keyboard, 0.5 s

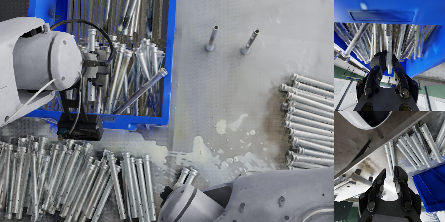R 27 921 -29, -8 99 8, -81 -11 58, 21. L -134 833 210, 15 97 20, -99 14 7, 11. Camera 968, 0 99 16, 100 0 0

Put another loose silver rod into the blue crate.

R> f6 i2 q6 l8 x1 L> x11
